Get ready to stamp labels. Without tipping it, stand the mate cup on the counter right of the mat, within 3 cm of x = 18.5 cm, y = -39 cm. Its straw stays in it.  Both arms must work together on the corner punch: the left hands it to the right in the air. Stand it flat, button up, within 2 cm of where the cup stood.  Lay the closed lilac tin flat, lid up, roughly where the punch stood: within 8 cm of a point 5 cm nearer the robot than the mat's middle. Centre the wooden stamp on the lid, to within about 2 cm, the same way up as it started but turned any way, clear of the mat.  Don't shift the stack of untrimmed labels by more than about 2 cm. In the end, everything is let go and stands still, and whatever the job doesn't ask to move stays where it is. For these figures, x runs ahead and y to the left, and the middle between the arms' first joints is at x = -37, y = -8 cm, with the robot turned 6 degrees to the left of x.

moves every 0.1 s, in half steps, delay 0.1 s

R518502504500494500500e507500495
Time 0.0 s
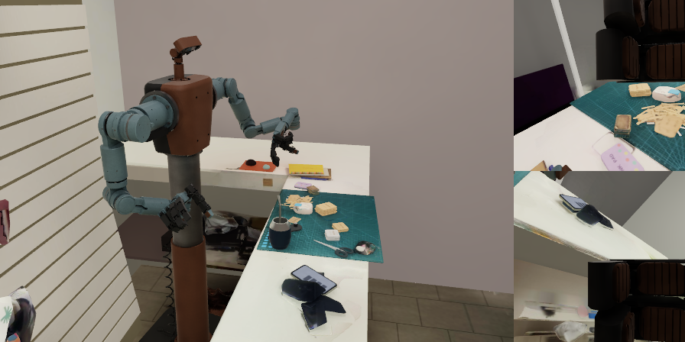C520 R455674602575561474532501595145e384672632 L544675790588536469467499406147e492661841

R564512520503476501500e524502485
R621518542504456501500e547500471
R656524561505444502500e564498460
R664532578505436507500e572492453
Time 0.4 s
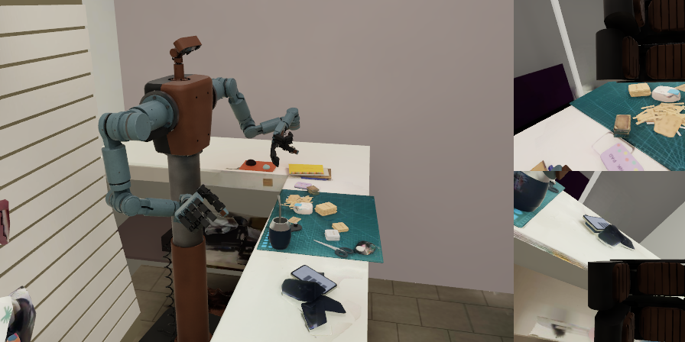C520 R475677608579561495508498600145e391671627 L544675790588536469467499406147e492661841

R655540583504436511500e576486450
R631546575501444515500e572480453
R600546560499454515500e562478459
R567542540498466513500e546480469
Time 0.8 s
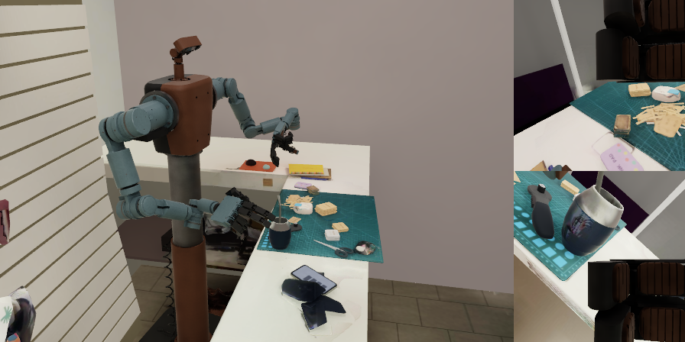C520 R507685626568566532463494593145e407668618 L544675790588536469467499406147e492661841

R536528519499482509500e527488482
R510512505499496504500e509496495
R498506501
R496506499
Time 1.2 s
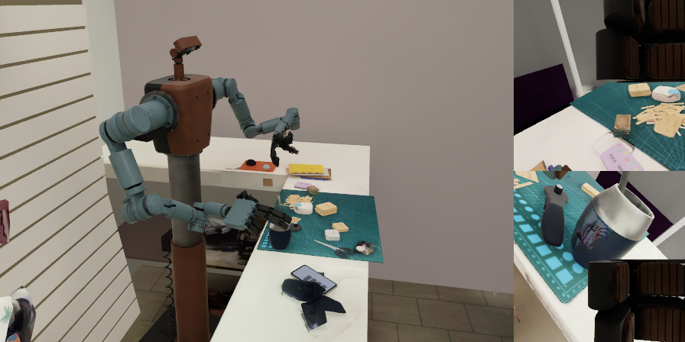C520 R515689630560569540452492587145e413666614 L544675790588536469467499406147e492661841

R496506501
R496506501
R496506499
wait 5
R469502507e475506494
R410502515e427516492
R400500512e416516492
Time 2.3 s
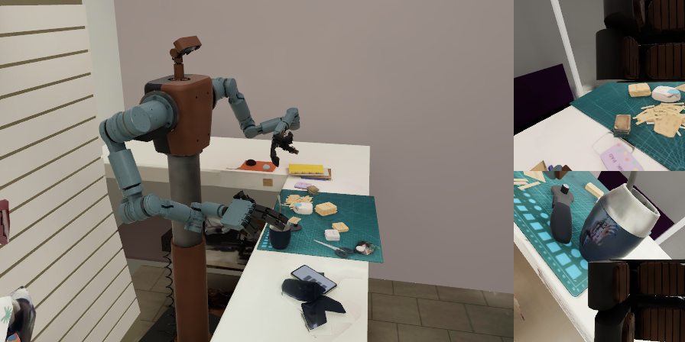C520 R508690632560570540452492587145e409667614 L544675790588536469467499406147e492661841

R452502502e457506494
R491502499
hold
hold
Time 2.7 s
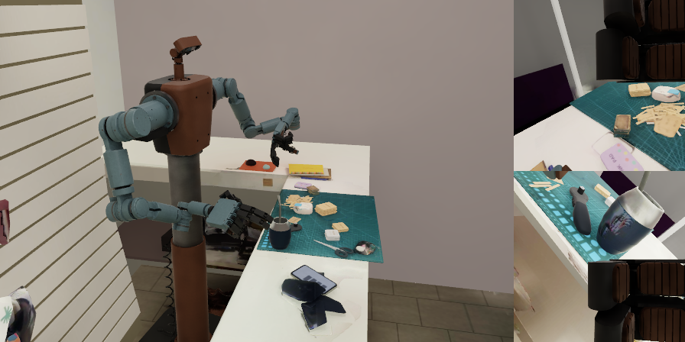C520 R499690633560570540452492587145e400668613 L544675790588536469467499406147e492661841

hold
R510502499
R523506498
R527506497
R525506498
R525508498
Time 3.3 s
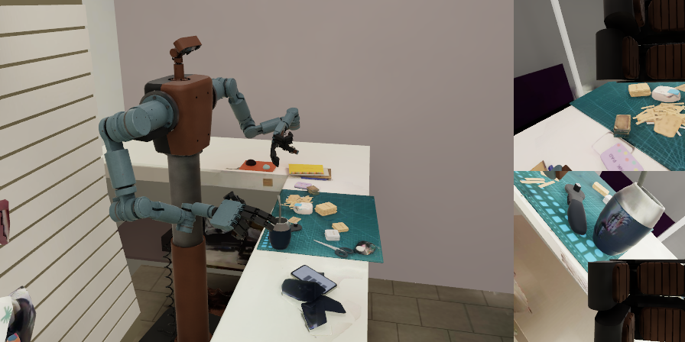C520 R503691632560570539452492587145e403668614 L544675790588536469467499406147e492661841

R525508498
R525508499
R523510500
R523512498498498501491
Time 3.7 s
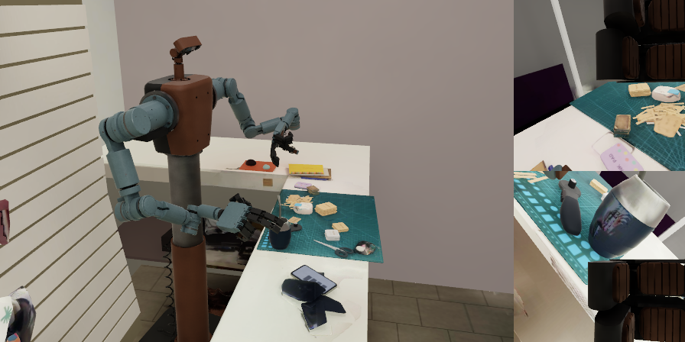C520 R508693631560570539452492587145e407668616 L544675790588536469467499406147e492661841

R523512500498498501491
R523512500500500500487
R523512500500500500488
R513506502
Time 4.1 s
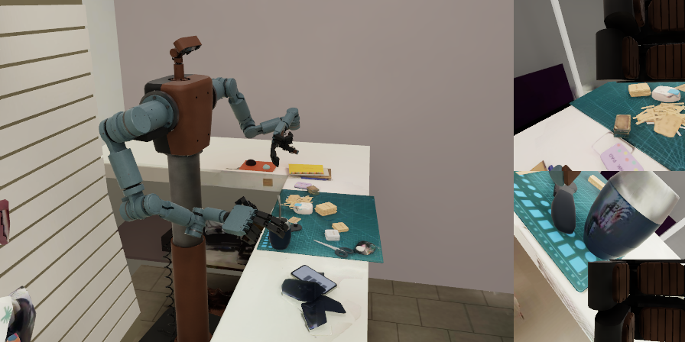C520 R514696631559570539452492587122e411667618 L544675790588536469467499406147e492661841

R511506502500500500490
R515512501500500500489
R513510502
R511508502
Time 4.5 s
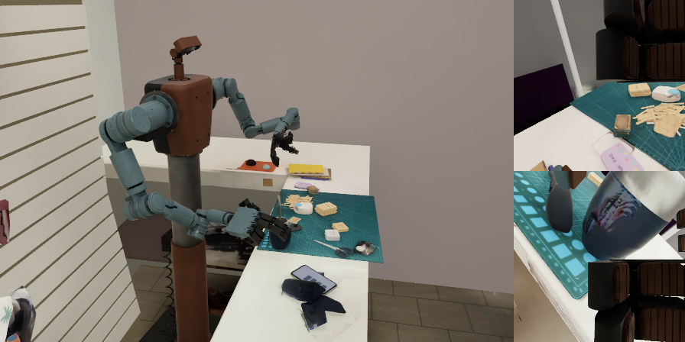C520 R517698631559570539452492587109e413667621 L544675790588536469467499406147e492661841

R511510502
R511510502
R507506502
R507504502
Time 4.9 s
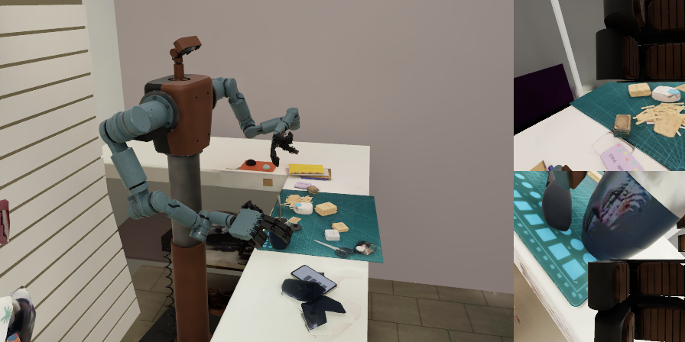C520 R519700631559570539452492587109e415667623 L544675790588536469467499406147e492661841

R507506502
R504504501500500500460
R502500499500500500460
R500500500500500500460
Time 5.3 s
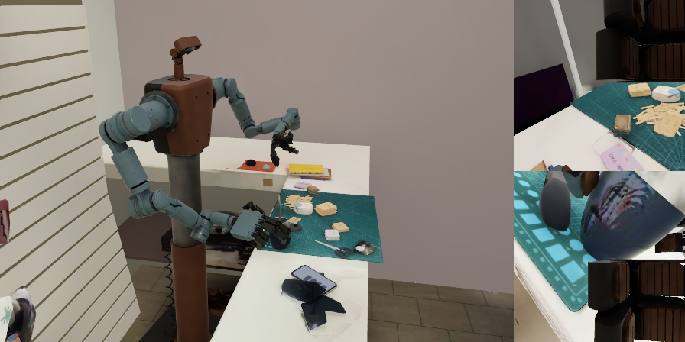C520 R520701632560570540451492587076e416667624 L544675790588536469467499406147e492661841

R500500500500500500460
R500500500500500500460
R500500500500500500460
R500500500500500500460
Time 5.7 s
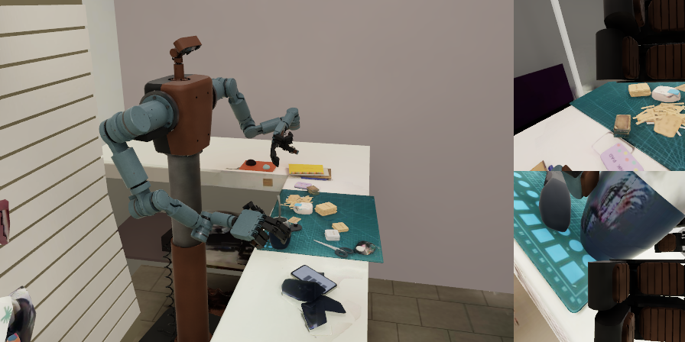C520 R520701632560570540451492587076e416666624 L544675790588536469467499406147e492661841

R500488500
R500476500
R500484500500500500460
R500484500502500499460
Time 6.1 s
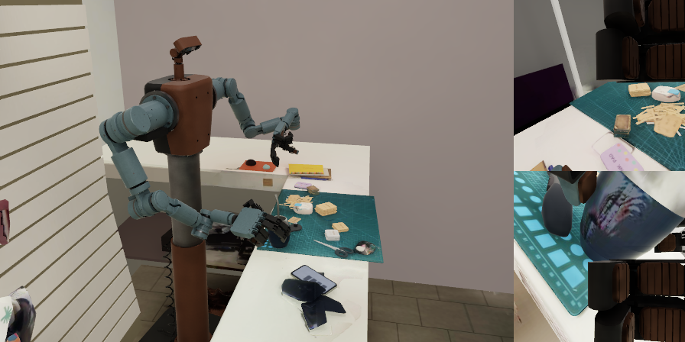C520 R520699632558571540451491587073e416666623 L544675790588536469467499406147e492661841

R500476500502500499460
R500484500499500498460
R500494500
hold
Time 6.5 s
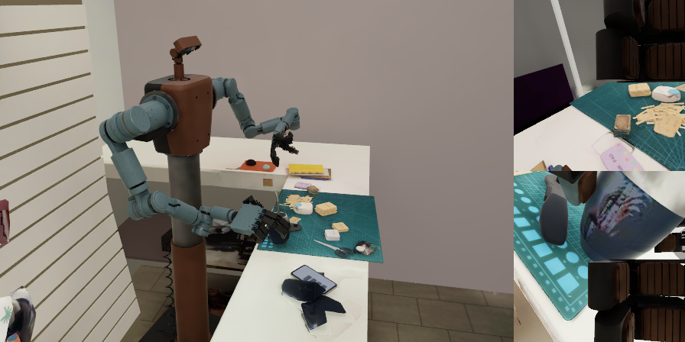C520 R520696632559571540451491587073e416666621 L544675790588536469467499406147e492661841

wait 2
R503500448502520499490e508498506
R489502338502560499490e525494517
R454502281500586500490e533490522
R444502337500570500490e528490520
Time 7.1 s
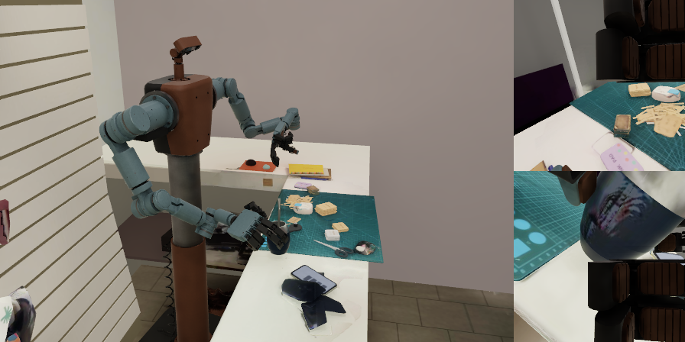C520 R517696609568570520480491598073e418665623 L544675790588536469467499406147e492661841

R475500441500528500490e512496511
R497498492
hold
hold
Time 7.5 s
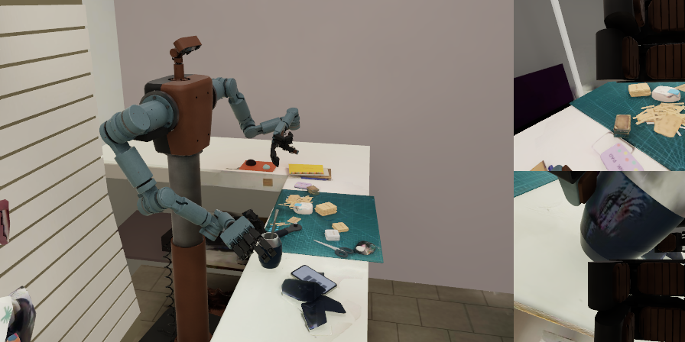C520 R512696594571570505502491600072e421664625 L544675790588536469467499406147e492661841

hold
R500508500
R498518501
R498520501
R500518500
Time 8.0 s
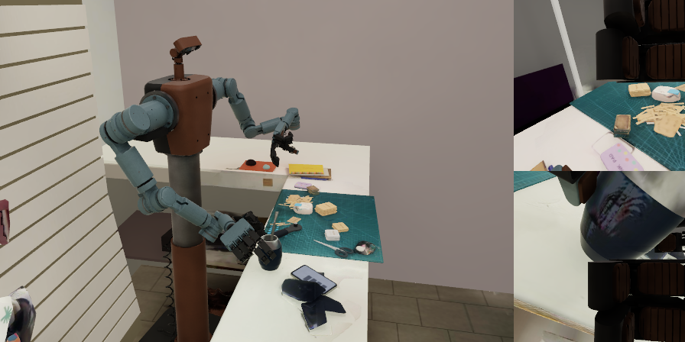C520 R512698594571570505502491600072e422664627 L544675790588536469467499406147e492661841

R500514500
R501510502
R501504502499500503540
R500500500499500503540
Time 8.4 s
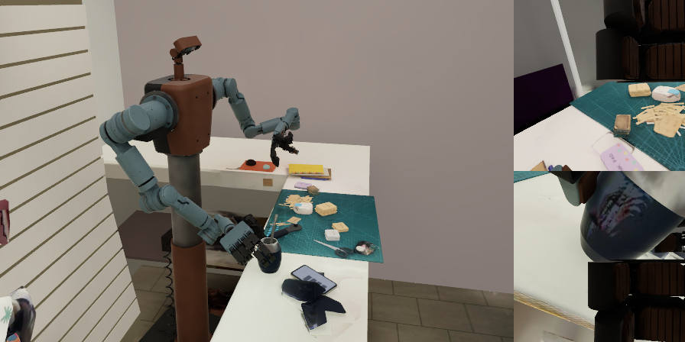C520 R512701594571570504502492600073e422664629 L544675790588536469467499406147e492661841

R500500500500498500540
R500500500500500500517
R499500498500500500507
hold
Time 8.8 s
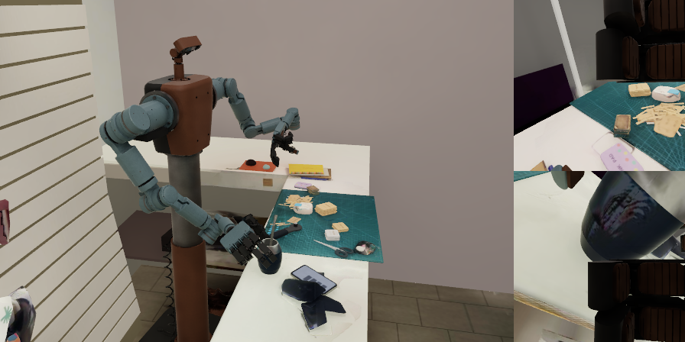C520 R512701594571570504502492600113e422664629 L544675790588536469467499406147e492661841

hold
hold
R492492503
R483484506
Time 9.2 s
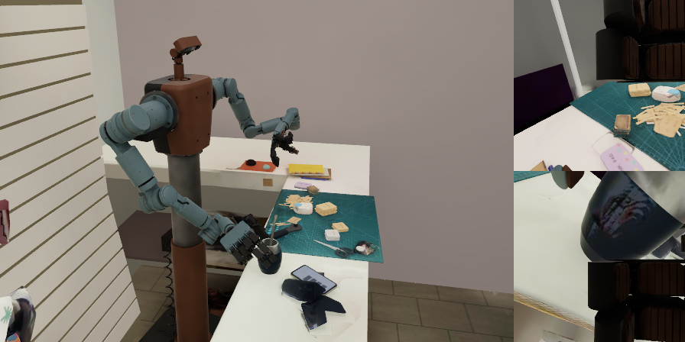C520 R512700594571570505501492600113e422664628 L544675790588536469467499406147e492661841

R488490502
R490490501
R484484503
R490490501
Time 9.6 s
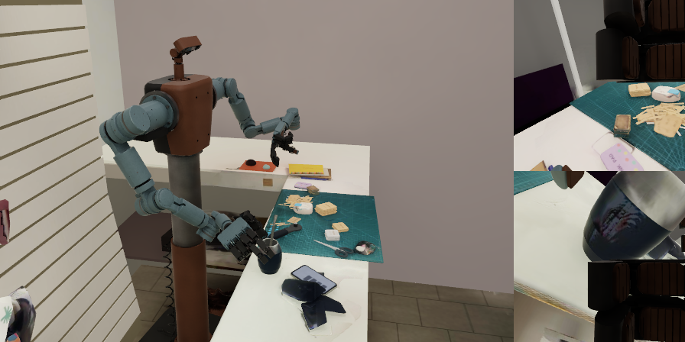C520 R509697596571570505501492600113e419665625 L544675790588536469467499406147e492661841

R489490500
R483482500
R489490498
R489490498
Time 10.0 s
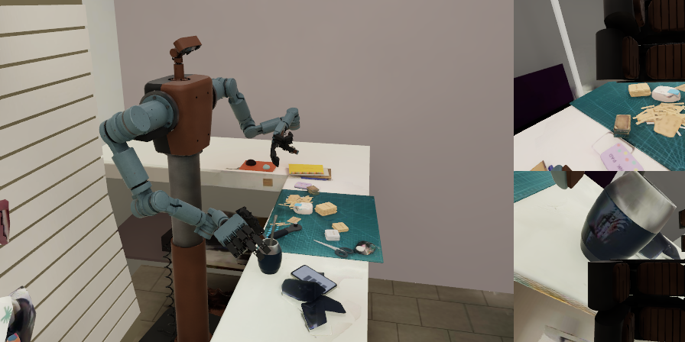C520 R506694596571570505501492600113e416666621 L544675790588536469467499406147e492661841

R482482498
R489488498
R489490498
R482484498
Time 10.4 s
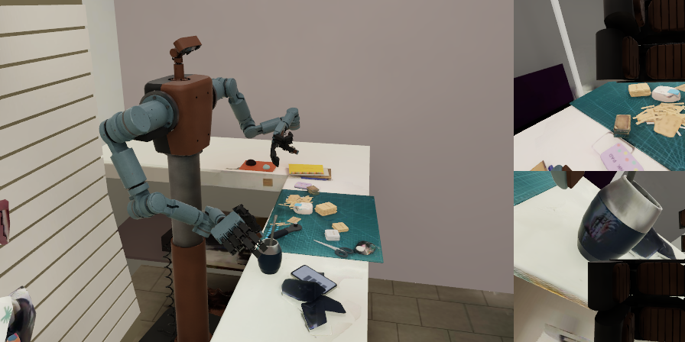C520 R504692595571570505501492600113e414666618 L544675790588536469467499406147e492661841

R489490500
R489488500
R482482498
R489490498
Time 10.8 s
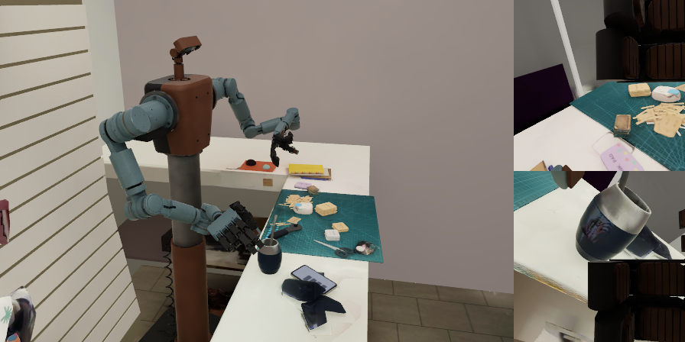C520 R501689595571570505501492600113e411667616 L544675790588536469467499406147e492661841

R489490498
R482482498
R489488500
hold
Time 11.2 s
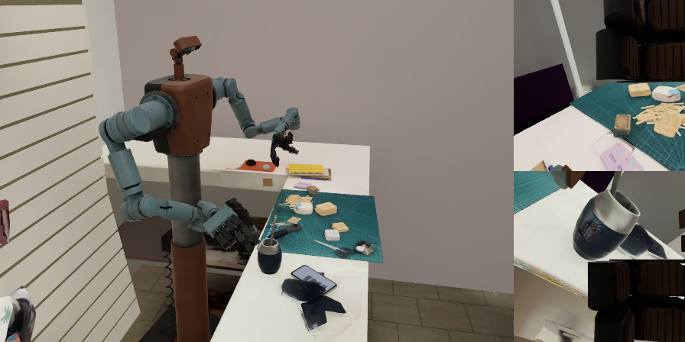C520 R498686595571570505501492600113e409667614 L544675790588536469467499406147e492661841

hold
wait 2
L505508485498498501500e500504489
L522526448491492505500e499514462
L537550396487486511500e498522429
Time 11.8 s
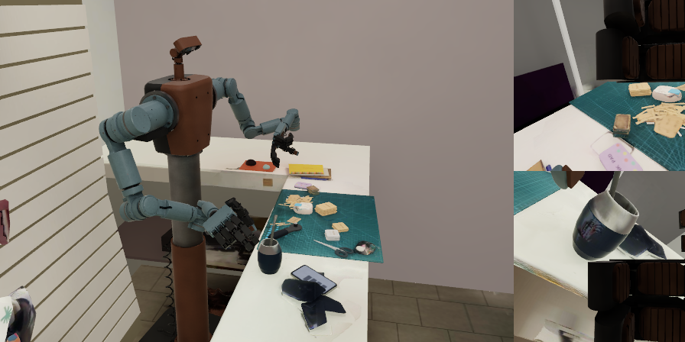C520 R497686595571570505501492600113e409667613 L545677787588537470469497405147e492662837

L537568347486484514500e498524399
L523572309489490510500e496518381
L501564283494498506500e497504372
L480548278498504501500e494492370
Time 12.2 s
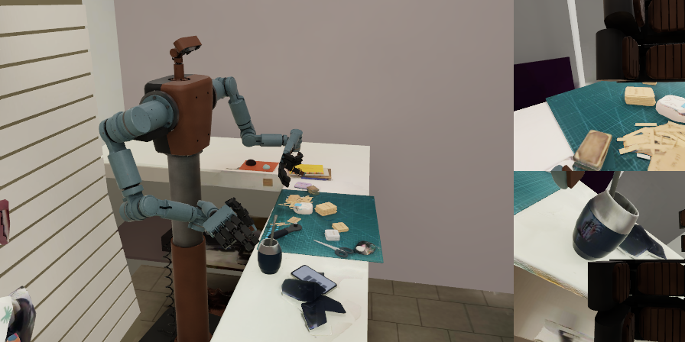C520 R497686595571570505501492600113e409667613 L552692752588541476479488403147e491665817

L464526296502510495500e491484386
L459508338504510492500e493480413
L470498403500508494500e493486450
L487498464e498494482
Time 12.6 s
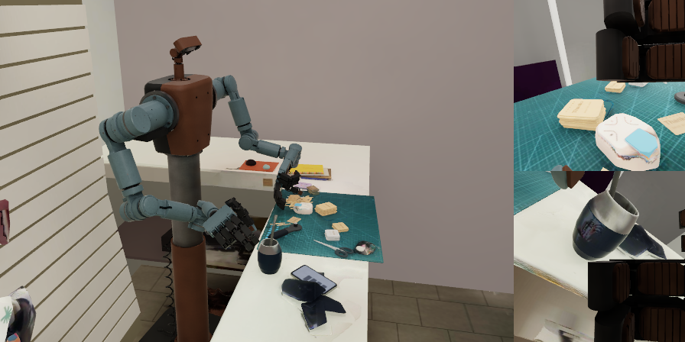C520 R497686595571570505501492600113e409667613 L546698714588538471473490404146e489663795

L498498494
hold
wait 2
L506508498500498500480
L511514496500498500480
